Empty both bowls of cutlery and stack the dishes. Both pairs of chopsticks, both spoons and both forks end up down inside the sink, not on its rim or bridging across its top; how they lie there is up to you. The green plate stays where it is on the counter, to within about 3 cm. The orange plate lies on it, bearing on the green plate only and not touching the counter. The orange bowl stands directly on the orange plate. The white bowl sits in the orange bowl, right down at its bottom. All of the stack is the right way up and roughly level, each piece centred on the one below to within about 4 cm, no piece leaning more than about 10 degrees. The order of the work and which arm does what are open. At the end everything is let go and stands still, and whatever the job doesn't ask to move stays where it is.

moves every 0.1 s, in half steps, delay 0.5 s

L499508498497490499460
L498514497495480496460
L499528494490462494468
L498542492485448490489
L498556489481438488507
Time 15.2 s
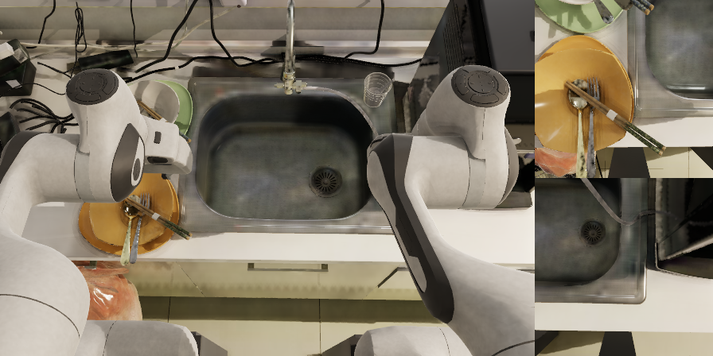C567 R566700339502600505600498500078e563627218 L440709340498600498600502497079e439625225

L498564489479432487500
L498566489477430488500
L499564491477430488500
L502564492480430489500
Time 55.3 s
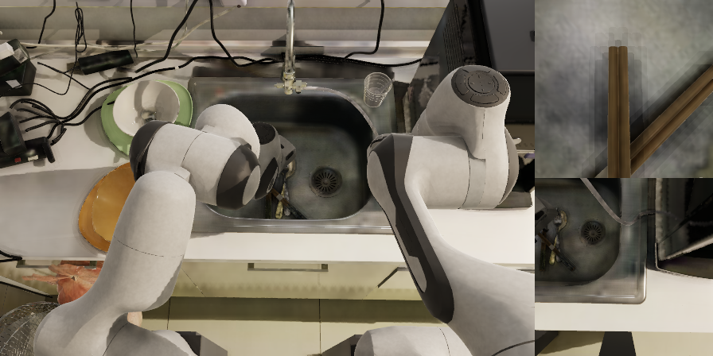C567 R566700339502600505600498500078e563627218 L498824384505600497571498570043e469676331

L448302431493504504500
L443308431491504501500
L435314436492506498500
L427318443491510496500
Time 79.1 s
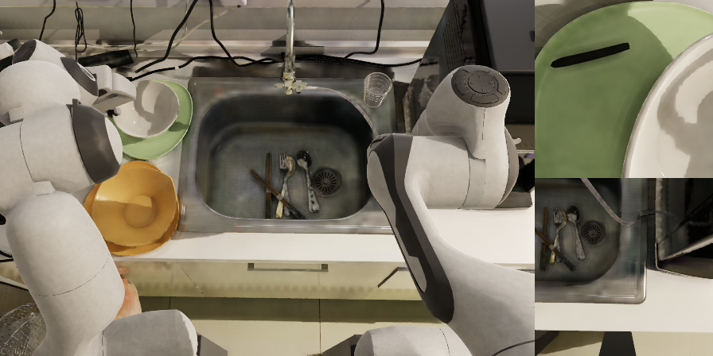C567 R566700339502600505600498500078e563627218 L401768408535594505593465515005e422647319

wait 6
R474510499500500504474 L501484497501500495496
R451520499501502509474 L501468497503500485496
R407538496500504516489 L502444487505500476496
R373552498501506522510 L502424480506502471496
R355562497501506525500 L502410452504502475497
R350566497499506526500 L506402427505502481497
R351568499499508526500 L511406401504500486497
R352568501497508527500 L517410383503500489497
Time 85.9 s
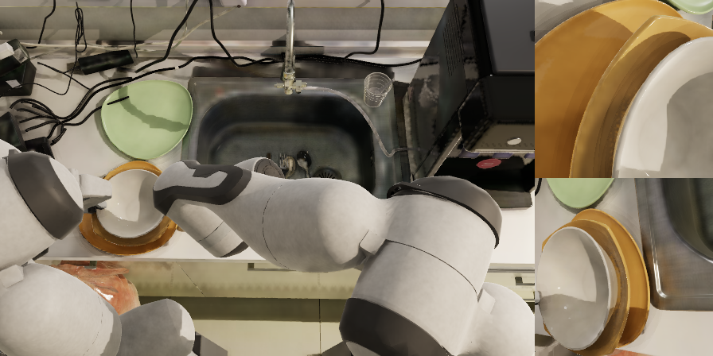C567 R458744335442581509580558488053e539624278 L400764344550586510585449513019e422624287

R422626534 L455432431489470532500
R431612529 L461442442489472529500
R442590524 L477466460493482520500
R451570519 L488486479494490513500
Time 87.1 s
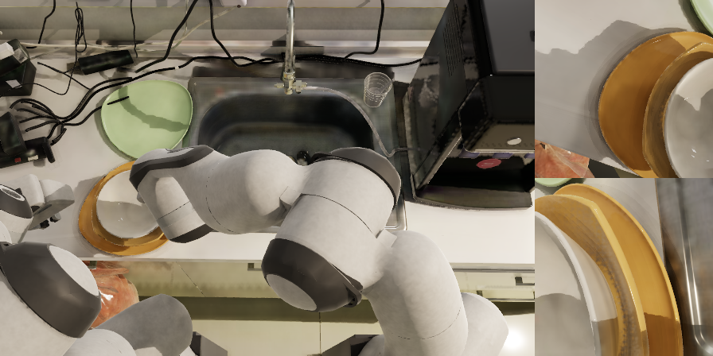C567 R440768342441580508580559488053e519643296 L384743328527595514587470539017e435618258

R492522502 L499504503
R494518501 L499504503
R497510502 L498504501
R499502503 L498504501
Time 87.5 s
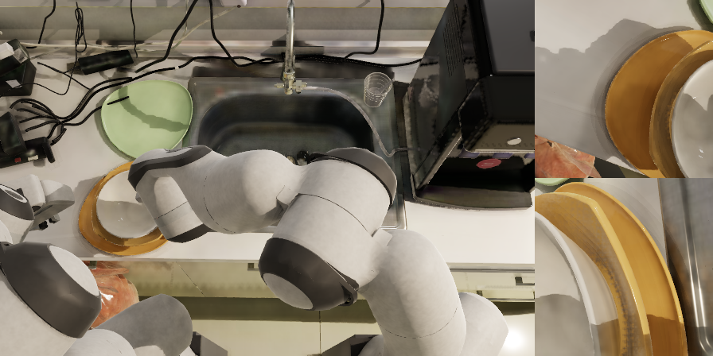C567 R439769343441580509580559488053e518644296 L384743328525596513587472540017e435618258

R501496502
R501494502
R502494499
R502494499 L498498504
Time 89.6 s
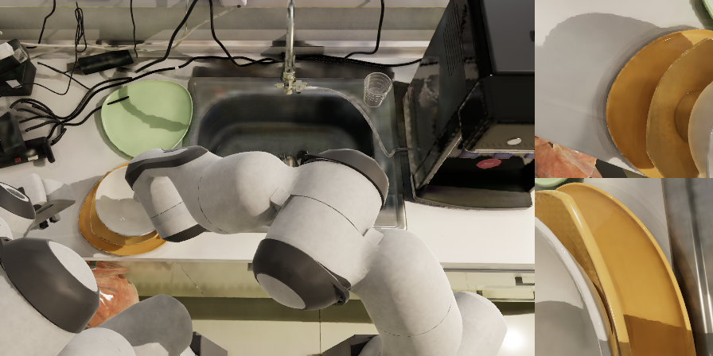C567 R438770344442581510580559487012e517646296 L384744329524596512588473540017e434618259

R502504496
hold
hold
hold
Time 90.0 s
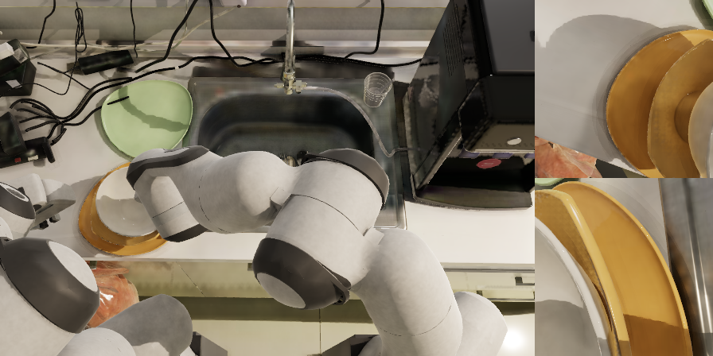C567 R438771343441581509579559487012e517646297 L384744329524596512588473540017e434618259

hold
R494482501 L502498499499500498509
R489464502 L502498499500500500509
R488438503 L500498500500500500505
R486412504
R498392501
R514380501504500500490
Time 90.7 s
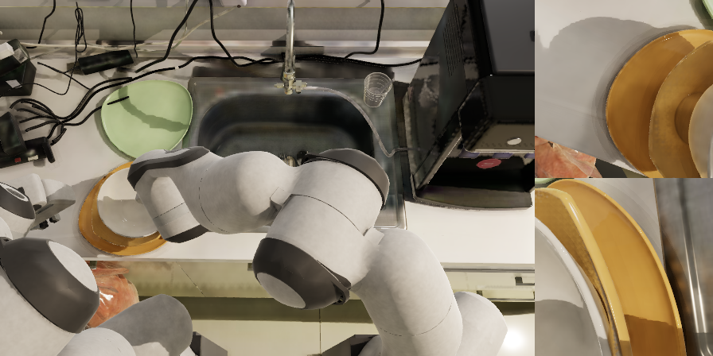C567 R439771343442581509580559487013e517645296 L384744328525596512587472540020e434618259

R557402494504502500491
R588420492503502501491
R614442489
R625454487502502503491
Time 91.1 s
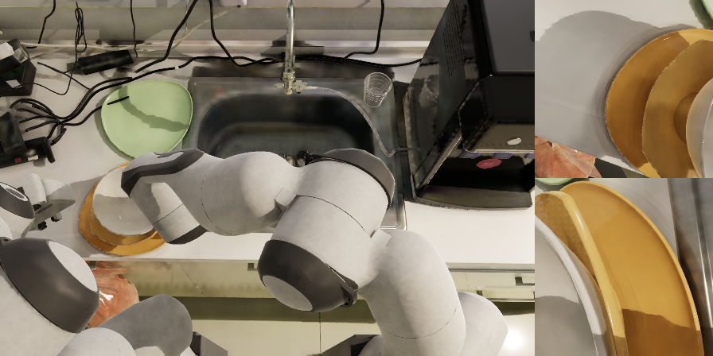C567 R437765343442581507580558486010e520642294 L384744329525596512587472540025e434618259

R625458487503502505491 L500524504501500497500
R620456488505502504491 L501550509
R614454489506502506491 L501582513503500494500
R612452490506502506491 L497610518503502494500
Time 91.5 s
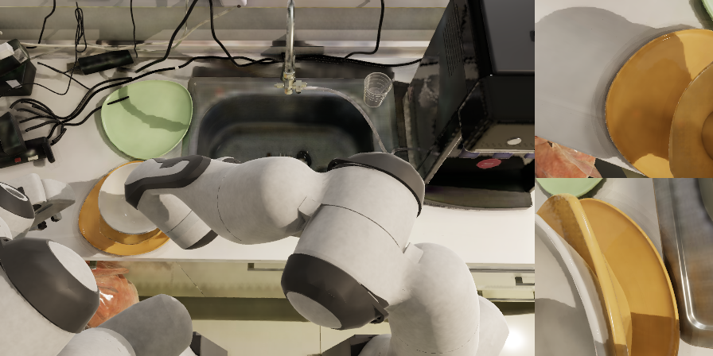C567 R448757341445583508582555485010e527634289 L384744329525596512587472540025e434618259

R612452490505502509491 L493626520500504493500
R612454490505502509491 L490632522499504494500
R594454494507502508491 L488626523500504496500
R573454499508500509491 L490620527500504496500
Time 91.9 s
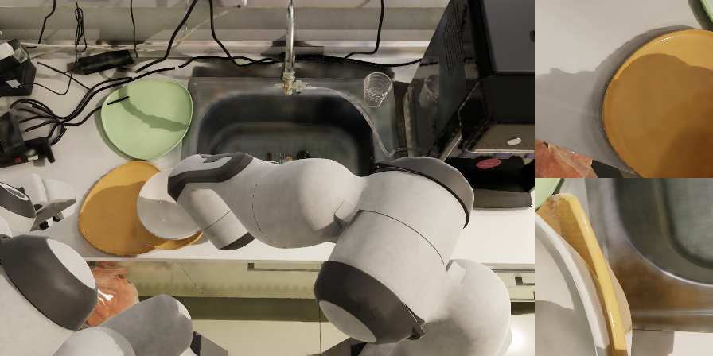C567 R470758337448585508584552484010e536627284 L385747330527595514586470541025e432618264

R535454508508500509491 L497596523
R505456513508498509491 L505574520
R486460520508498509491 L506552515
R478462522508496509491 L507538512
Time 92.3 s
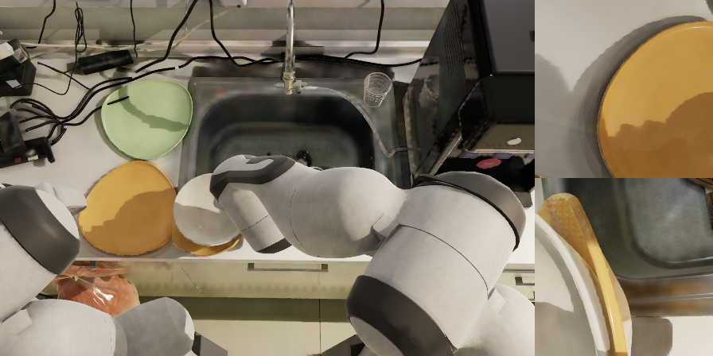C567 R490758333450586507584551482010e544623278 L385763332532593516584464540025e424622279

R478464522508496509491 L507528508
R478464522510496508491 L504524507
R481468523509498507491 L502522503
R484474521506500506491 L502522503
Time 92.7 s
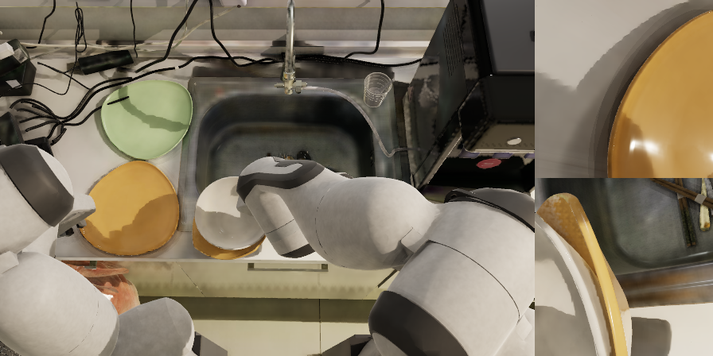C567 R497756331450586508584551481010e549621273 L386775334534593514584463540025e418628293

R489486513 L500518500
R495498507 L500516500
R499506503 L500516500
R503508501 L500514500
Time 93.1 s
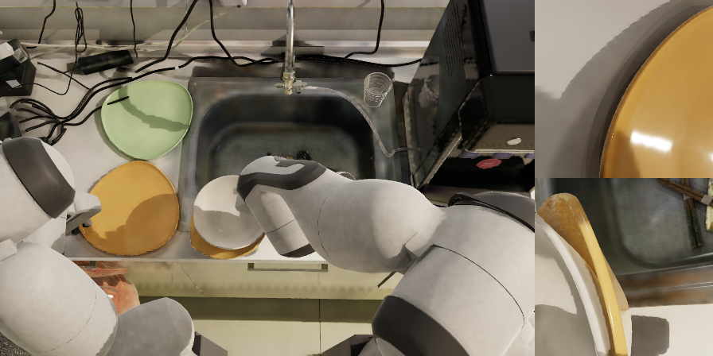C567 R495754332448585509583553483010e550620272 L388778336534593515584463540025e417630296

R502508499 L500514500
R500508500 L500514500
R500508500 L501512497
R500508500 L499508498
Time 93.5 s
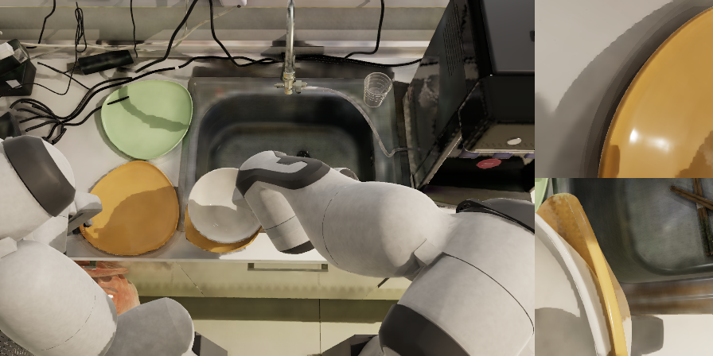C567 R494751334446583511582555484010e551620270 L388778336534593515584463540025e416630297

R500508500
R500508500 L495494503
R500506500 L497492502
R500504500 L498492501
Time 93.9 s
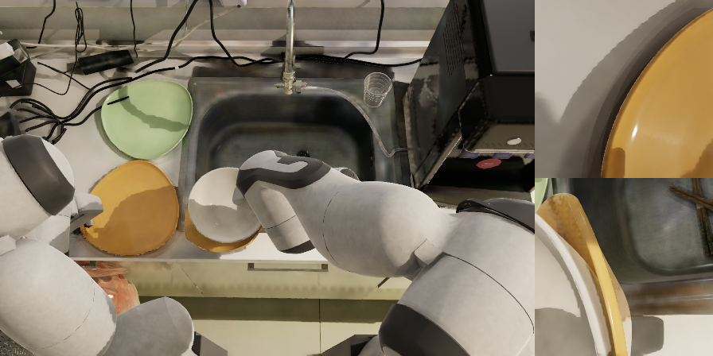C567 R494751334446583511582555484010e551620270 L388780336533593515585463539025e416631297

L499492498
L501492497
R498498504 L502492499
R498498504 L502492499
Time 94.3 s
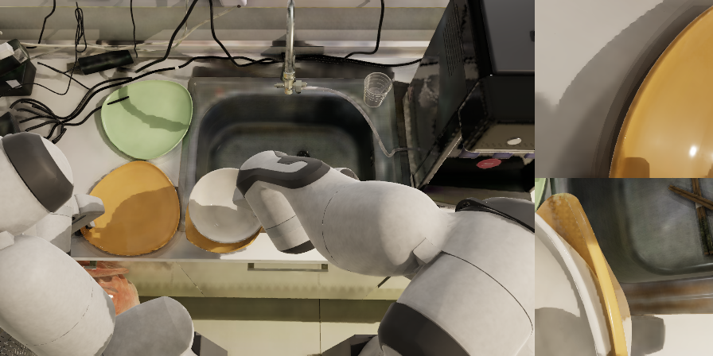C567 R494752334446584510582555483010e550620271 L388781336533593515585464539025e415632298

L502492499
L502494499
L502494499
L502496496
L504496495
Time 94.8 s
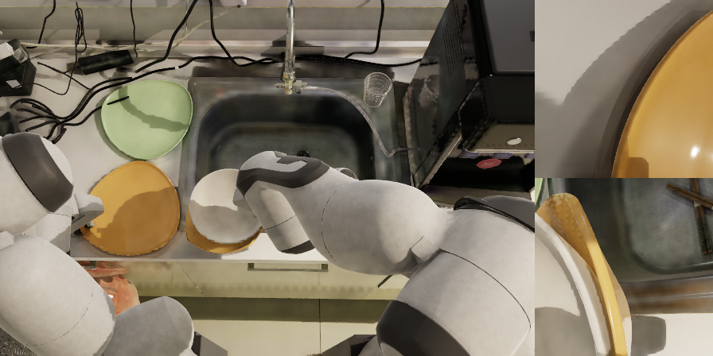C567 R494752334446584510582555483010e550620271 L388781336533593515585464539025e415632298

L504498495
L503500494
L504500495
hold
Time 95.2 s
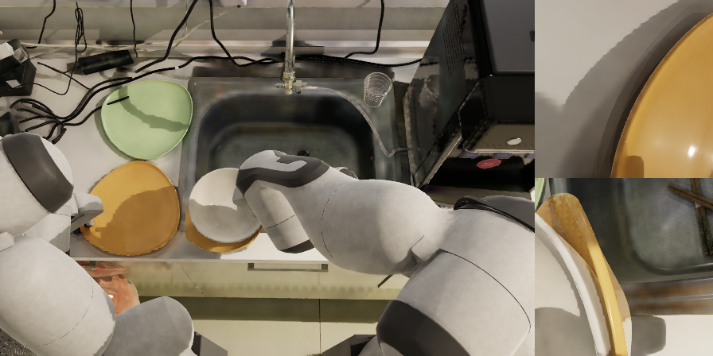C567 R494752334446584510582555483010e550620271 L387780336533593515585464539025e415631298

hold
hold
hold
L497502499504500491476
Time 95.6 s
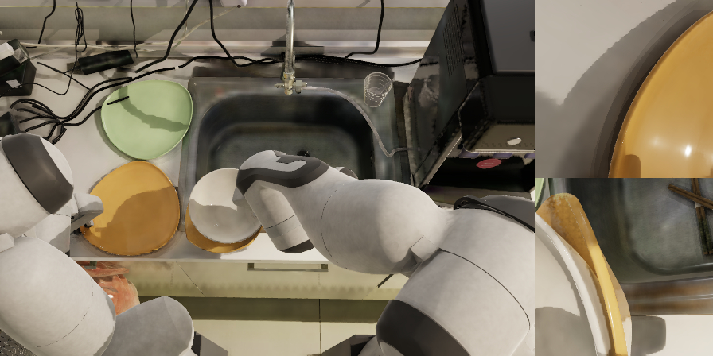C567 R494752334446584510582555483010e550620271 L388780336533593515585464539025e415631298

L495504499508500482476
L495504499507500484489
L490504503506500490490
L488506507504500495490
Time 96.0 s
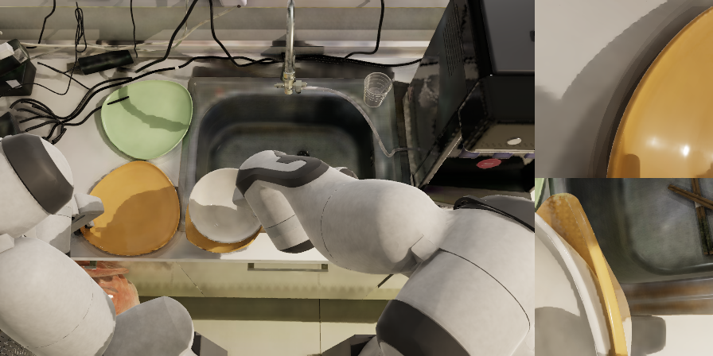C567 R494752334446584510582555483010e550620271 L388780336533593515585464539025e415631297

L490506511
L491506512
L491506512
L492508510
